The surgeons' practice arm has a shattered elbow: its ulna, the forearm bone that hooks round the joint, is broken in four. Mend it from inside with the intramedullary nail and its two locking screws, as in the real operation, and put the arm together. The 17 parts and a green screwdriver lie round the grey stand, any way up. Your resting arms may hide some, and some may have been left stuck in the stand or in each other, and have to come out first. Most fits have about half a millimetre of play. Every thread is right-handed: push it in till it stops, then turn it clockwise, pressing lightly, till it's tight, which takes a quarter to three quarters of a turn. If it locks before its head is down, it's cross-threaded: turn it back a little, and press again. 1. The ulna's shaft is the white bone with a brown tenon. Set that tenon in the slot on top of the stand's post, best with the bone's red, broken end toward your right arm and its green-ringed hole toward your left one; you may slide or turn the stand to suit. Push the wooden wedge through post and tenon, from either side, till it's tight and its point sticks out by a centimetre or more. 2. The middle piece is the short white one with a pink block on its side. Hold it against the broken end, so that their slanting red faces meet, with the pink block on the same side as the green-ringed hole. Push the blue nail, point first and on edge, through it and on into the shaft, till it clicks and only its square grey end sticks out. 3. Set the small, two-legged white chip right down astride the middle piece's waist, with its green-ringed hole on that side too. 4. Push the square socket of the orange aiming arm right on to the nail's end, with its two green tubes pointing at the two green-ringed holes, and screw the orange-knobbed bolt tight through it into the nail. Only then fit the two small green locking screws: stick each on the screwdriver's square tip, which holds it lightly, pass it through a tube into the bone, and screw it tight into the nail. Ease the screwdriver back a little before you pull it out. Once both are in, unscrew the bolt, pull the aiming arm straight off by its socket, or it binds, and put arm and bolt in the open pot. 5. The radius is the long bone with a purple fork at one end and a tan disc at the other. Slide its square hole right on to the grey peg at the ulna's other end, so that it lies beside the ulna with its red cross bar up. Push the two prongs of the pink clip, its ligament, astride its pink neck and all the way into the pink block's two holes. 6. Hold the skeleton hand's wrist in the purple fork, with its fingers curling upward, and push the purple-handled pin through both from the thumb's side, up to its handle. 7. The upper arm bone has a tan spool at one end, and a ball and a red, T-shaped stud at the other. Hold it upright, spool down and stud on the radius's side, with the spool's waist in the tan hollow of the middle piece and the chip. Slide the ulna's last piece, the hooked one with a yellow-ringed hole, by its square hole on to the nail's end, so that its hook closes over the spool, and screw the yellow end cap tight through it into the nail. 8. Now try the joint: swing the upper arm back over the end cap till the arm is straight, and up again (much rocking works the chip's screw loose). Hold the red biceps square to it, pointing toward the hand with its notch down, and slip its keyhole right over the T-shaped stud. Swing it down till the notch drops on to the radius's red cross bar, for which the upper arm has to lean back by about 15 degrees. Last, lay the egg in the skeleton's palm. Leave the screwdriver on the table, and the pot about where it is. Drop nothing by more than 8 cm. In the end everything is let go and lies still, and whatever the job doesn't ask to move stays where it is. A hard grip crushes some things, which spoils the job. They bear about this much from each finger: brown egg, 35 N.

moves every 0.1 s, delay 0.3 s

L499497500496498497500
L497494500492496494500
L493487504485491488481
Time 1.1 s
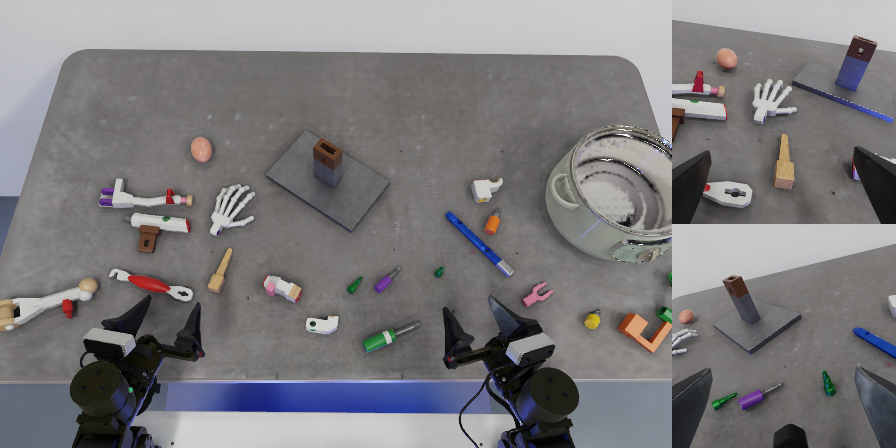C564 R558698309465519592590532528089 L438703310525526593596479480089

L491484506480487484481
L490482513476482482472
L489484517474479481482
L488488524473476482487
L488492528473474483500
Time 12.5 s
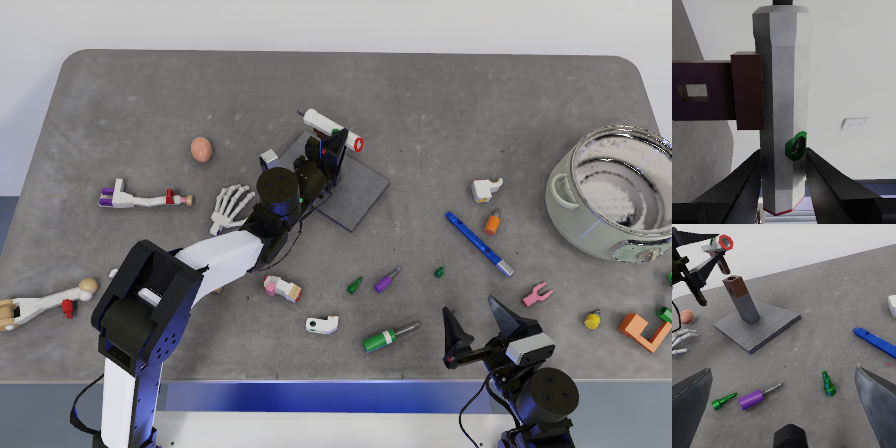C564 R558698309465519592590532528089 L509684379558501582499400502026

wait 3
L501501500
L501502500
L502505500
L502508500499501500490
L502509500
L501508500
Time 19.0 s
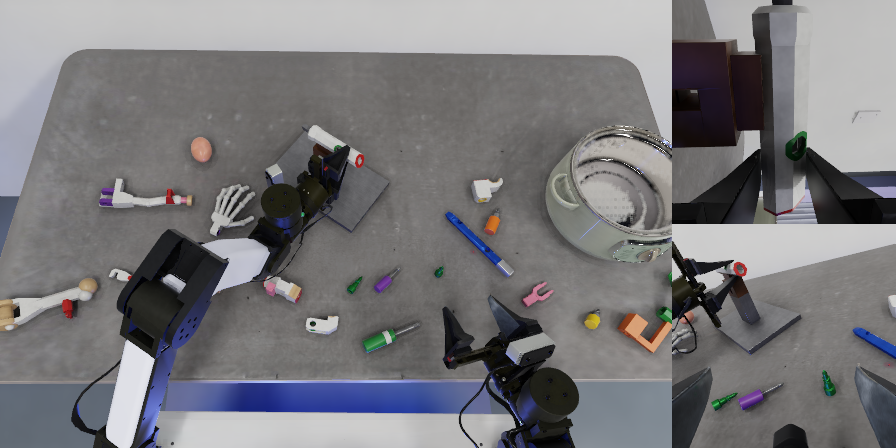C564 R558698309465519592590532528088 L510697379560501580500400501032

L500495500
L500496500
L497497497
L494498493
L486499487501499504500
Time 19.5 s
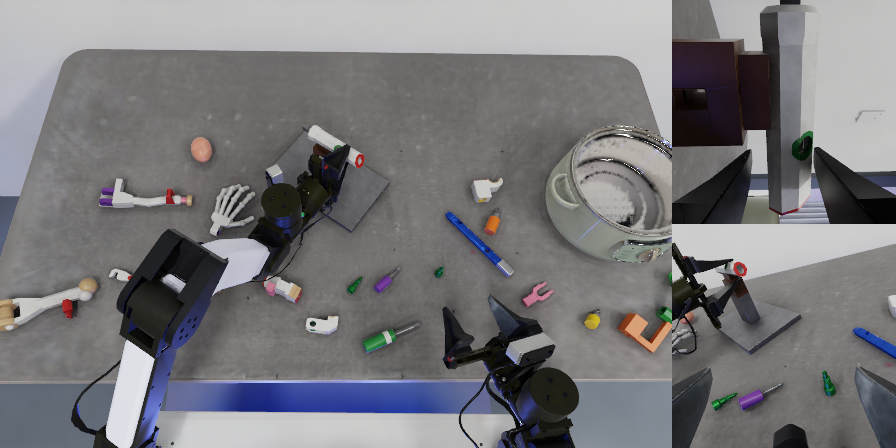C564 R558698309465519592590532528088 L510698379560501580500400501038

L479499484501498508500
L468499482502497519493
L459502482502496528493
L452507478502497537495
L449513474501498541500
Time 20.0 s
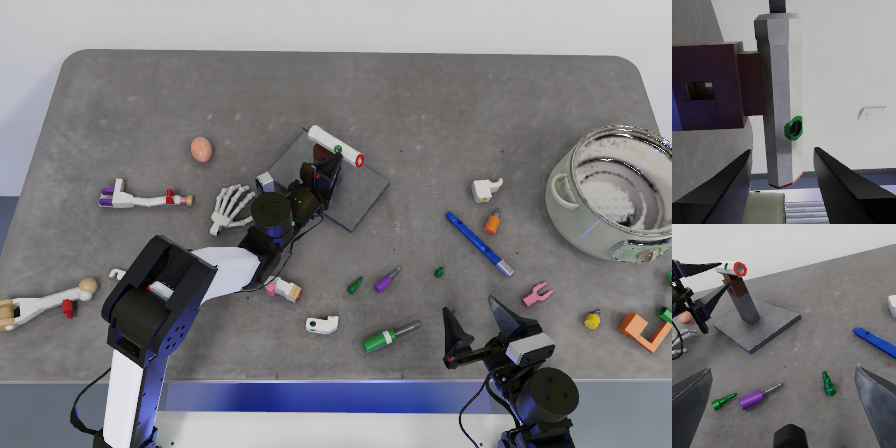C564 R558698309465519592590532528088 L504697373559504580507400500037

L448519468500501543500
L448522464498503542500
L451525459497505540500
L453525457496506538500
L455527454495508536500
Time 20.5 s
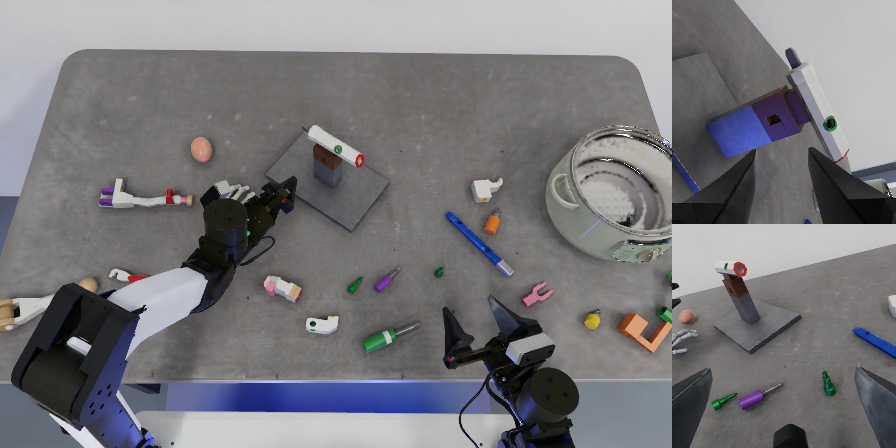C564 R558698309465519592590532528088 L481698361547532582558419498032

L456527453495510534500
L459529451494511532500
L462529450493512530500
L465528452492512527500
L469527453492513525500
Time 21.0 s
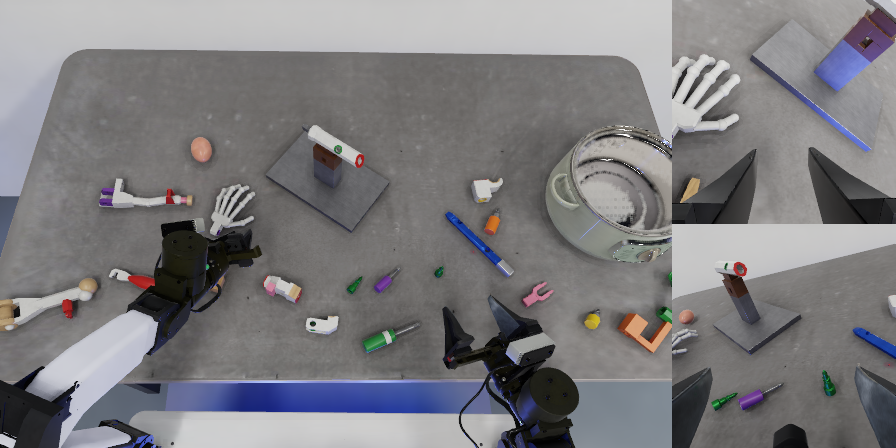C564 R558698309465519592590532528088 L461708340533558575591461491032

L477521464493510519500
L483516474495508513500
L491508487498504507500
L496503494499502503500
hold
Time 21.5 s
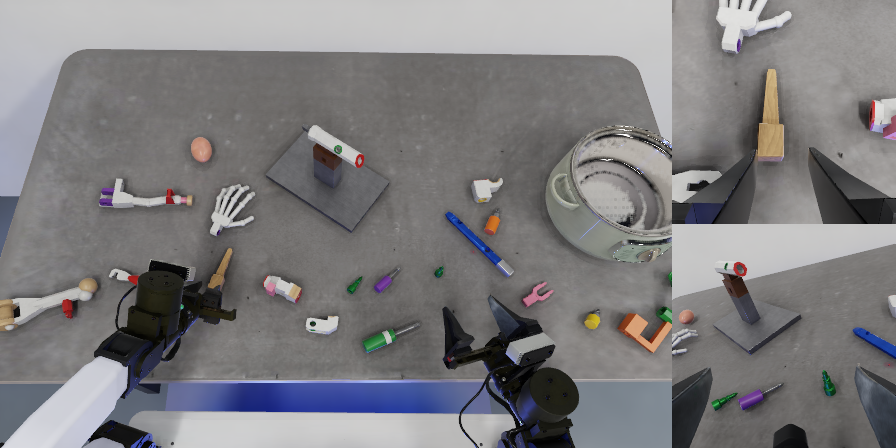C564 R558698309465519592590532528088 L447718321521575563597493476032

hold
hold
hold
hold
hold
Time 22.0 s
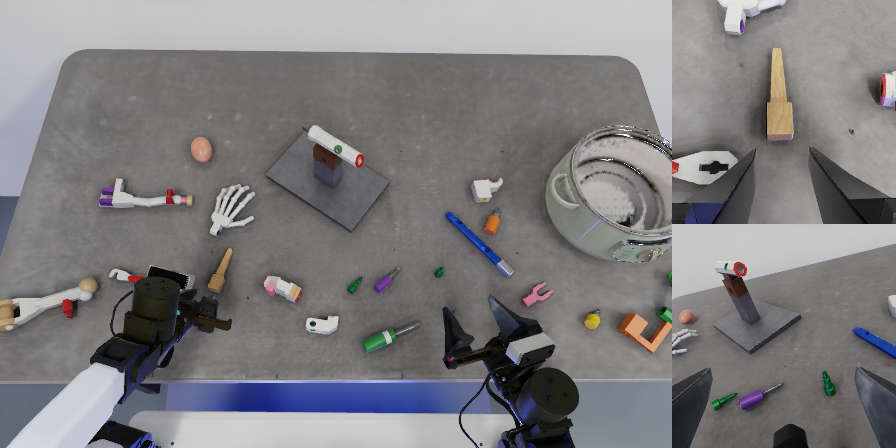C564 R558698309465519592590533528088 L446719318519577561596497473032

hold
L501504503
L502508507
L504513512
L504514514
L504512514
L503506510
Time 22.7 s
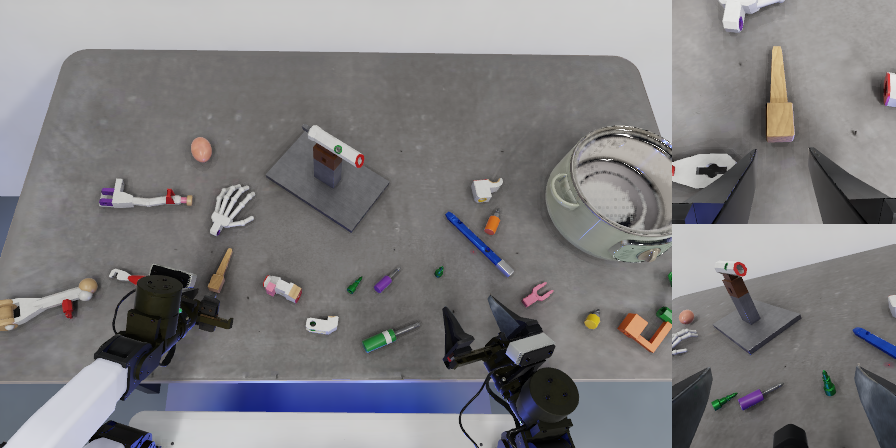C564 R558698309465519592590533528088 L446722320519577561596497473032

L502505508
L502505508
L502506508
L502504507
L502504507
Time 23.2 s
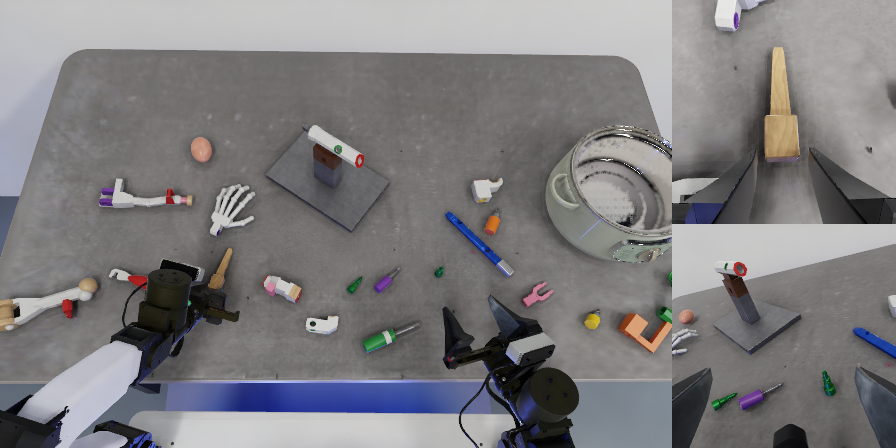C564 R558698309465519592590533528088 L447727324519577560596498473032

L502502506
L502502505
L502503506
L501502504501499500469
L501500503501499500469
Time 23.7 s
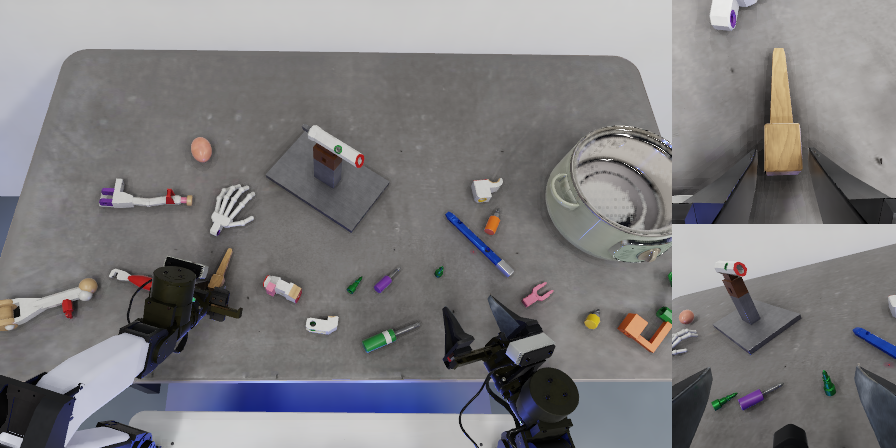C564 R558698309465519592590533528088 L448730326519577561596498473032

L500499502501499500479
L500499502501500500479
L500499501501500500479
hold
hold
